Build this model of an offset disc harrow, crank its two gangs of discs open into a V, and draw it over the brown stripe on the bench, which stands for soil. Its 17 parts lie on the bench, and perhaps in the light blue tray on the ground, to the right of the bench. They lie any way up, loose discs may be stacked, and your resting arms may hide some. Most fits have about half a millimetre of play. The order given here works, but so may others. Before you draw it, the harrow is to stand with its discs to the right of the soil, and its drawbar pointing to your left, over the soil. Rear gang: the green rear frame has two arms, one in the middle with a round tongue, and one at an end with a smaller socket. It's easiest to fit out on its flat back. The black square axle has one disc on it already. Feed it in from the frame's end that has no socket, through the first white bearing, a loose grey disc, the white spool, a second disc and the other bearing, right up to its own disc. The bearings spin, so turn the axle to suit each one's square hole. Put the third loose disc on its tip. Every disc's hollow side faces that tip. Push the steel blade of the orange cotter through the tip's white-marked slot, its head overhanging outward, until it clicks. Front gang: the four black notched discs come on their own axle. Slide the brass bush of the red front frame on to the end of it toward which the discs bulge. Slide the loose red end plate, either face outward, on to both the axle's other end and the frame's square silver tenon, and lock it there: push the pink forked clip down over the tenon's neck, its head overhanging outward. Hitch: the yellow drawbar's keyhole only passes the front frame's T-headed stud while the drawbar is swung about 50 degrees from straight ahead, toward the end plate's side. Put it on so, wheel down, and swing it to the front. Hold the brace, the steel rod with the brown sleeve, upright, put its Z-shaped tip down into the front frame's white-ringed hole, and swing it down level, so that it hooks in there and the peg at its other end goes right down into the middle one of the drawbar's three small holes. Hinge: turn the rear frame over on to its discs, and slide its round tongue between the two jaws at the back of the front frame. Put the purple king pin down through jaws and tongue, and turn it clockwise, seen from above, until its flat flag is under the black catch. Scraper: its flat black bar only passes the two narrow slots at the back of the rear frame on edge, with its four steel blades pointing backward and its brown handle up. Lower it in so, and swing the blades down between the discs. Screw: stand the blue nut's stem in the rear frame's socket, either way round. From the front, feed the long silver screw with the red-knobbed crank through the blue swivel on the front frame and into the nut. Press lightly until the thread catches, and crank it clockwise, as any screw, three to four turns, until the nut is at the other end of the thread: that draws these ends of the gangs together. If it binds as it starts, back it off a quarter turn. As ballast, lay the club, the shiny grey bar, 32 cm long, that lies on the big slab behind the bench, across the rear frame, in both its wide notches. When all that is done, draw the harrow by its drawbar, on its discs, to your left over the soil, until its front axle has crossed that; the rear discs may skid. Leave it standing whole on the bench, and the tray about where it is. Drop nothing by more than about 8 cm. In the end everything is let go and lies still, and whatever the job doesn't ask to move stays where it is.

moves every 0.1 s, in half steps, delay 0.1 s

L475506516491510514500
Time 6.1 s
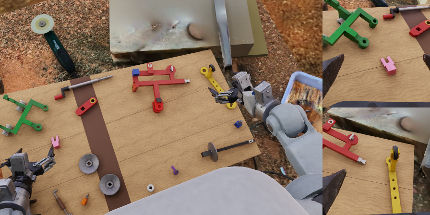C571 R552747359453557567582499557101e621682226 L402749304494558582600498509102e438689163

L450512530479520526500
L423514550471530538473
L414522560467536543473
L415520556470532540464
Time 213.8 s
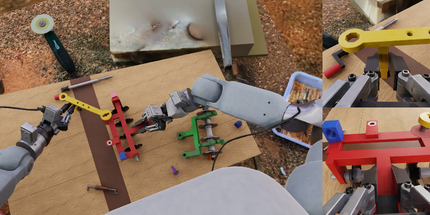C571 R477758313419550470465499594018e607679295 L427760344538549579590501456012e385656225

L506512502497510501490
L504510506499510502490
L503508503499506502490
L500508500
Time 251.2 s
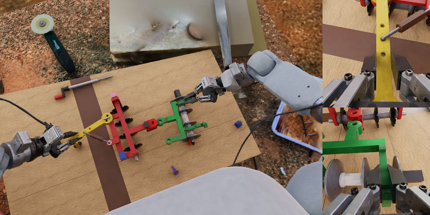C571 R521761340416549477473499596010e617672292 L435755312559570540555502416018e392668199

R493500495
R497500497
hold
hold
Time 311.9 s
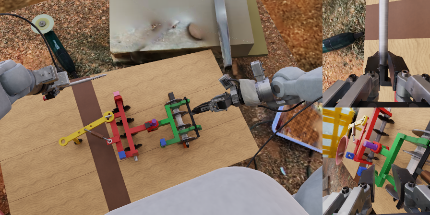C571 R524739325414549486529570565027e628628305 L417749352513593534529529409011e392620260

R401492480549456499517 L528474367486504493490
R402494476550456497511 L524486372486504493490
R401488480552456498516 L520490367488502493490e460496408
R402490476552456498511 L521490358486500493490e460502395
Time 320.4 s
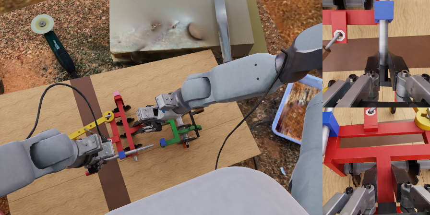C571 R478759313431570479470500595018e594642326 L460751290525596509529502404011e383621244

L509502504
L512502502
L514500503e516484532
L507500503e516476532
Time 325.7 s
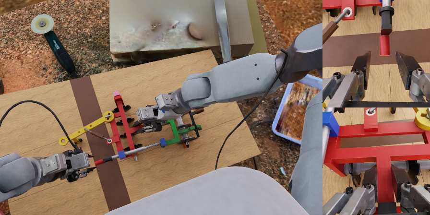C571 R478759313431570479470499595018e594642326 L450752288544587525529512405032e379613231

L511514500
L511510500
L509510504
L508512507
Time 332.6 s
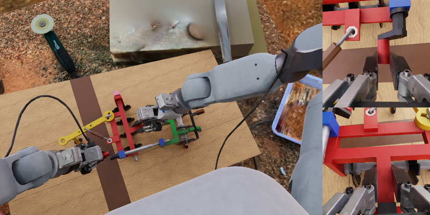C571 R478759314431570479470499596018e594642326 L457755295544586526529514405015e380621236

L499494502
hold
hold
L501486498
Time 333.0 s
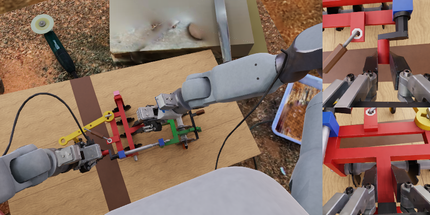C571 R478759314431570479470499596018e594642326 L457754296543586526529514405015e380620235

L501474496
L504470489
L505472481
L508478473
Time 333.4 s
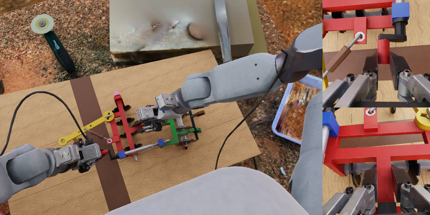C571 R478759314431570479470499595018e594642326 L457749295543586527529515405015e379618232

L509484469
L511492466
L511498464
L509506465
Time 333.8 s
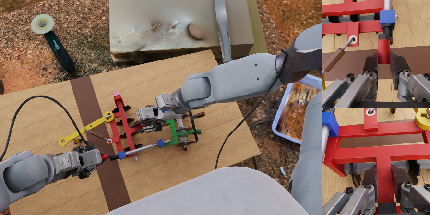C571 R478759313431570479470500595018e594642326 L459746290543586527529515406015e378617227

L508514467e496514483
L508522473e497520490
L507528477
L502532490
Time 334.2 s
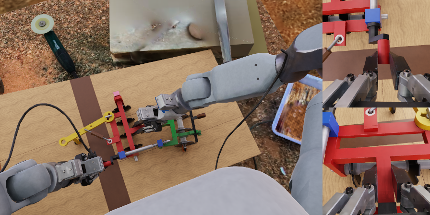C571 R478760313431570479470500595018e594642326 L460750285544586527529514405015e378619226

L498532499
L494530511
L493530519
L490524526
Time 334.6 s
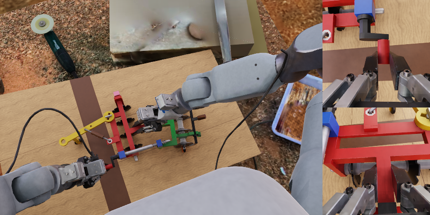C571 R478760314431570479470499595018e594642326 L460756285544586526529514405015e379622230

L488518532
L489510534
L489504534
L493500523
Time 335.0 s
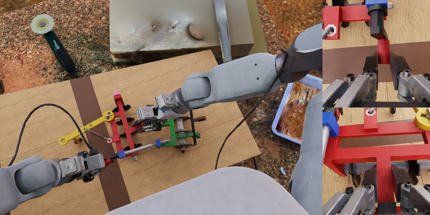C571 R478759314431570479470499596018e594642326 L458758291543586526529514405015e380624234

L495496519
L496492518
L494490521e500502496
L496494516e498504493
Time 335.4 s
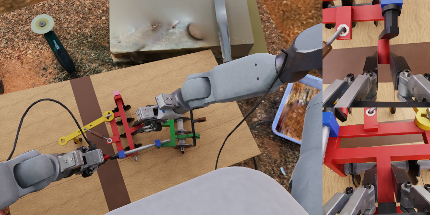C571 R478759314431570479470499596018e594642326 L457757294543586526529514405015e380623234

L496488511
L495480513
L496482511
L499492504
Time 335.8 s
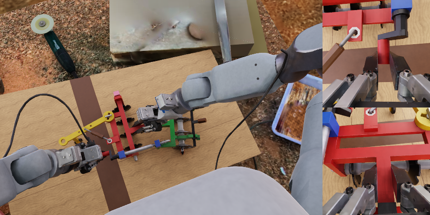C571 R478759314431570479470499595018e594642326 L457755296544586526529514405015e379623233

hold
hold
hold
hold
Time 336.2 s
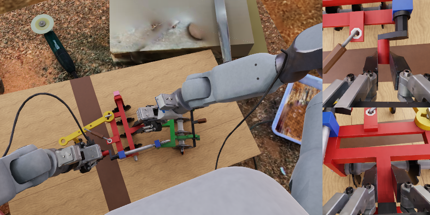C571 R478759314431570479470499595018e594642326 L457754296543586526529514405015e379623233

hold
hold
hold
L500488500
L499474497
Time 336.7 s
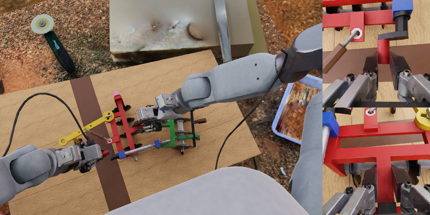C571 R478759314431570479470499595018e594642326 L457754296543586526529514405015e379622233

L502468490
L504472482
L507480475
L509484471
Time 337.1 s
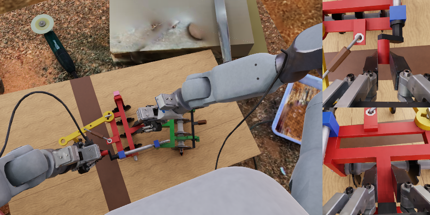C571 R478759314431570479470499595018e594642326 L458748294543586527529515406015e378620228

L510490467
L511496466
L511506466
L510512467e496514482
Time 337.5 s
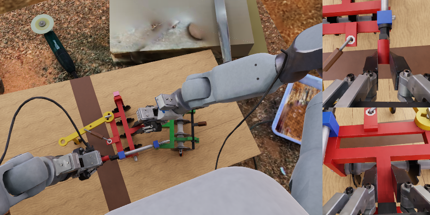C571 R478759313431569479470500595018e594642326 L459746289543586528529516406015e377620224

R500502504 L510522467e498518489
R500500504 L508528473
L504532484
L500534494
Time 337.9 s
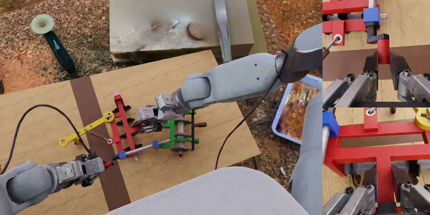C571 R478760313431570479470500595018e594642326 L460750285544586527529514405015e377622223

L496534505
L493532514
L489528524
L489522530
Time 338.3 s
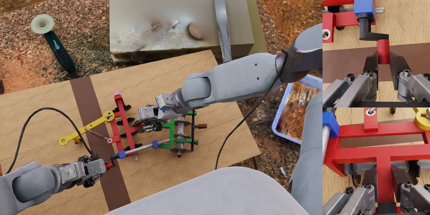C571 R478759314431570479471499596018e594642326 L460756286544586526529514405015e378624228

L487514534
R500500496 L487508534
R500502496 L491502524
R501502496 L492498522
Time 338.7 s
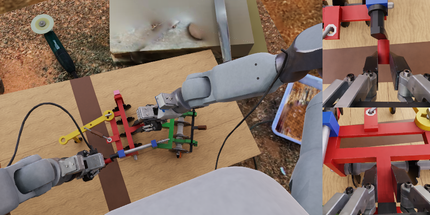C571 R478759314431569479471499596018e594642326 L458758290543586526529514405015e379626231

R501502496 L495494519
L493492523e499504497
L496494518e500506496
L497488514
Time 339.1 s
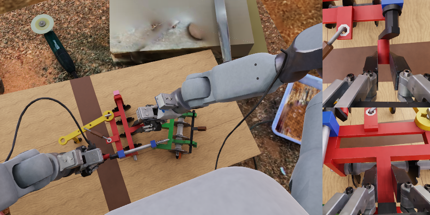C571 R478759314431569479470499596018e593642326 L457757294543586526529514405015e379625231

L496480516
L496482516
R505504498 L501488513
R505506498 L502492511
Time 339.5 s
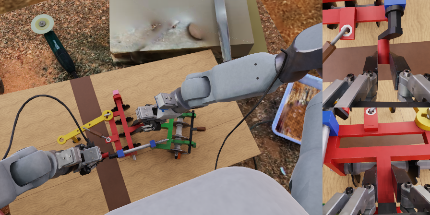C571 R477759314431569479470499596018e593642326 L457756294543587525529513405015e379625231

R505506498 L502492511
R505506498 L502492511
R505506498 L502492511
R506506496 L502494511
R506506496 L501494509
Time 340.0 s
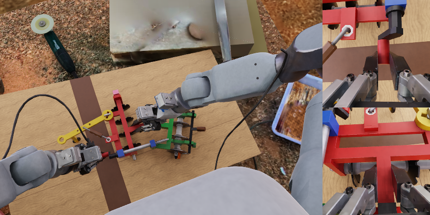C571 R477759314431569479471499596018e593642326 L456755295543587526529514405014e379625231

R506506496 L502496507
R506506496 L502496507
R506506496 L502496507
R506506496 L502496507
R506506496 L502496507
R506506496 L502496507
R506506496 L502496507
R506506496 L502496505
R506506496 L502496505
R506506496 L502496505
R506506496501500498514 L501504503
R506506496501500498510 L502510501
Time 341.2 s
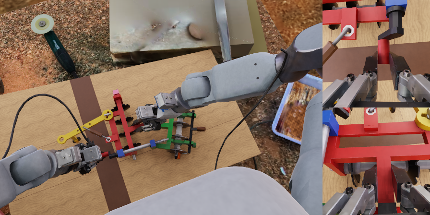C571 R477759315431569480471498596019e594641326 L457755295543586526529514405014e379625231

R518492498498500499509 L501510498500500500514
R526476510 L497514486497500503511
R534464517 L485498482497500503509
R535460520 L481484471
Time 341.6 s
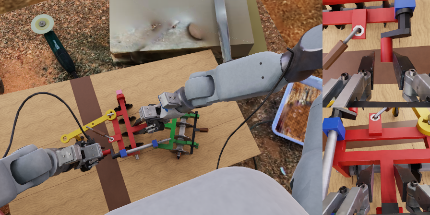C571 R481756314431569478470500595028e597639325 L457754297544585528529516406024e379625230

R535438532503510499500 L470476472
R533420542501518498500 L469476474494498500500
R538400557500526500500e588456452 L447486499493492491507
R546392566501532498500e596460438 L430494521491486484507
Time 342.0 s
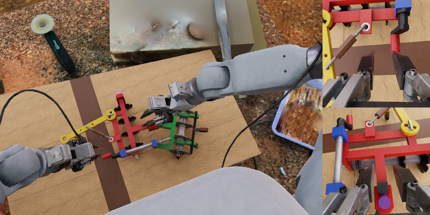C571 R489741320430570485480501598028e610630319 L452746297547584528531514406026e377622223

R561414587501542498500 L403502543492480486519e498512476
R570440599500548500500 L402502545493480485516e499518485
R587476609499552497500 L415508534492482486520
R590490613499554497500 L424512525491484490513
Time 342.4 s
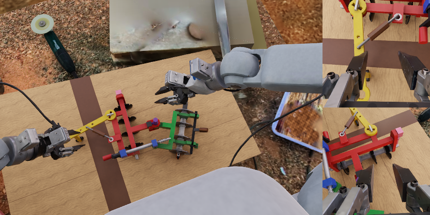C571 R500729335429571504508503600028e625625308 L438742307553578532543508410045e377622220

R591498615500556496510e543506448 L446514514492490493509
R593500616500556496510e536510456 L455516507494492493500
R596500615500556496515 L476518491493496497500
R600500616500556496510 L487522482493498502500
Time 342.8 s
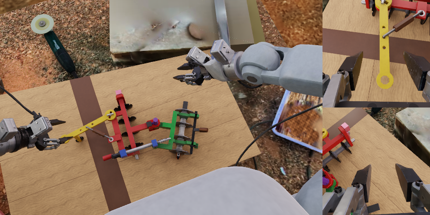C571 R519728360439573531549504587039e633625299 L428741314556575536550504413056e377623221

R598500616500556496513 L497520480493500502500
R600500616500556496509 L499518480494502500500
R600500614498554495512 L500518478494502500500
R602500615498554495509 L497520480
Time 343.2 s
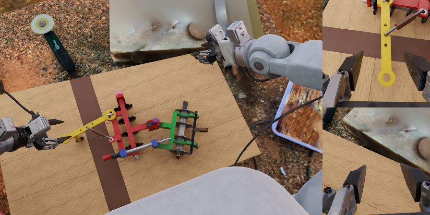C571 R537728382457575550579504561053e633626298 L428741314556575535549504413056e377624221

R598504614500556494509e488524515 L498520478493500502500
R598512614500556494505e482532521 L498520478493500502500
R589546599499548497500 L498518478
R586570594499544497500 L499518480
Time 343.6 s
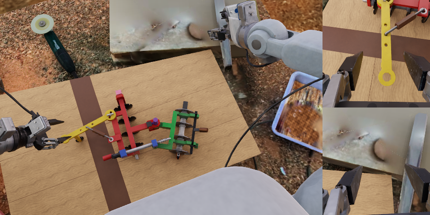C571 R553732403478576561596503529061e629631303 L428741314556575535549504413056e377624222

R575596569498536495500 L499518480
R559600554500528496500 L499518480
R548592537500520496500 L497518480
R546580530500516496500 L497518480
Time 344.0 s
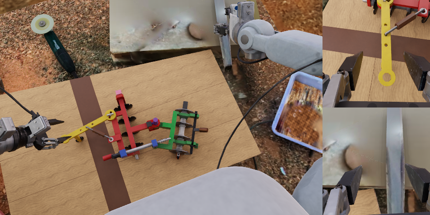C571 R561751414491577563599502511061e620640310 L428741314556575535549503413056e377624222

R538556525499512497500e476542506 L498516482
R532542518499510497500e483536500 L498516482
R523518513501506498500 L498516482
R514504507 L499510487
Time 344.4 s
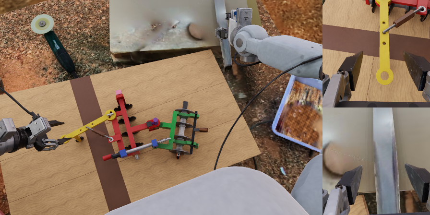C571 R565760416495578563600501506061e616646311 L428742313556576534549502413056e377624222

R512496507 L498506493
R512498507 L500504496
R512498507 L500504496
R511498506
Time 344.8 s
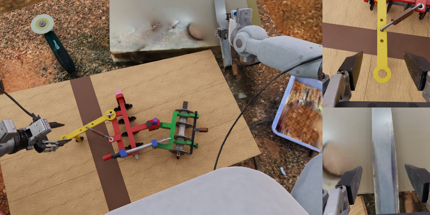C571 R566760417496578563600501506061e616647311 L428743312556576533549502413056e377624222

R507498505
R507498505
R507498503
R506498502
R506498502
R507498503
R507498503
R507498503
R507498503
R507498503
R508516514501502498500
R508532520503502497500
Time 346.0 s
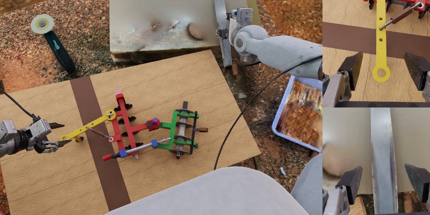C571 R566760417496577563600501505061e615647312 L428743311556576533549502413056e377624222

R501528513
R505526510
R505522515
R504524512
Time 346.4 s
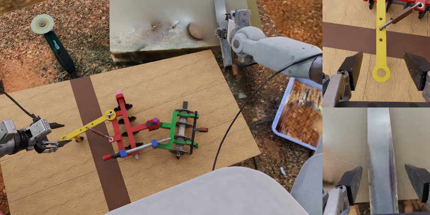C571 R566766421497577564600500505061e611651313 L428743311556576533549502413056e377624222

R505518508501502498500
R504514508
R500512506
R501512509
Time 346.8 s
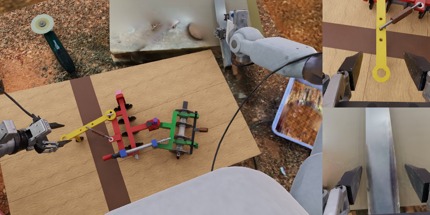C571 R567768423498576565600500504061e608653314 L428743311556576533549502413056e377624222

R501514509
R500512504
R502510501
R501508503
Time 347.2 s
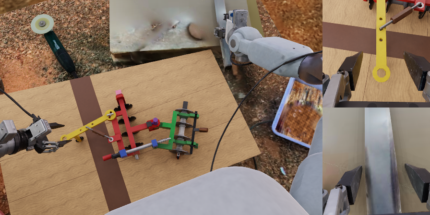C571 R567770424498576565600500504061e606654315 L428743311556576533549502413056e377624222

R499506502498500499460
R500504500499500497460
R501502498500500500460
R501502498500500500468
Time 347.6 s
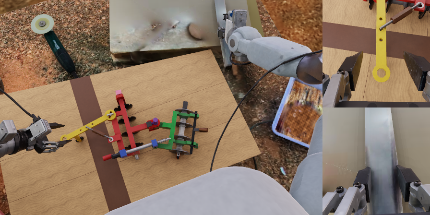C571 R566771424498576564600499504030e605654315 L428743311556576533549502413056e377624222

R504502500500500500473
R504502500501500498473
R504502500501500498473
R504502500
R504502500
R504502500
R504502500
R504502500
R504502500
R504502500
R504502500
R504502500
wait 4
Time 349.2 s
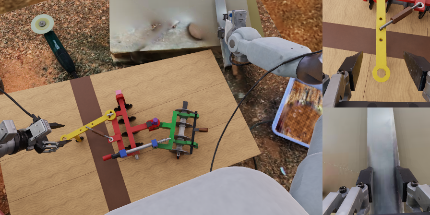C571 R566771425498576565600499504028e607653315 L428743311556576533549502413056e377624222

R503476497
R501452496498498499490
R490416492499488502490
R474390488503480503490
R470386478503474503490
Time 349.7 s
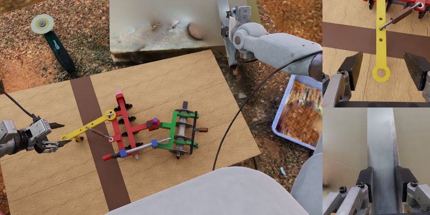C571 R568762422497577563600497509028e613648313 L428743311556576533549502413056e377624222

R466390472500472504490
R462400464500468504490e559456456
R462406460502464505490e556464453
R459426455502462505490
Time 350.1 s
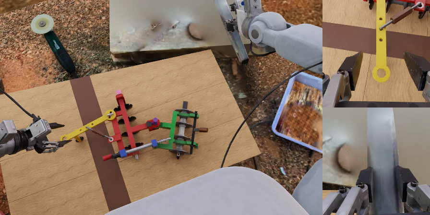C571 R564743414483578561596497529028e625637306 L428743311556576533549502413056e377624222

R462440454503460503490
R462456454501460503490
R466468453499460502490
R468476454500460504490
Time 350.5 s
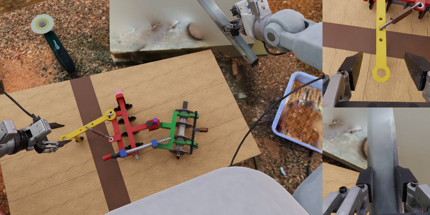C571 R558735401464578552581498559028e632631299 L428743311556576533549502413056e377624222

R472480455500460504490
R474484456501462503490
R471484457501462503490
R471486457501462503490
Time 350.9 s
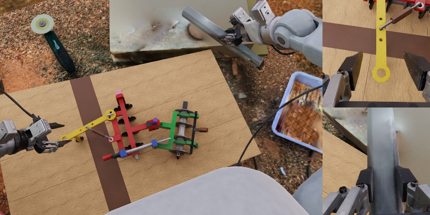C571 R553734390450578538560499580028e634629296 L428743311556576533549502413056e377624222

R473486458501462503490
R475486459503462503490
R475486459503462503490
R474488456501462503490
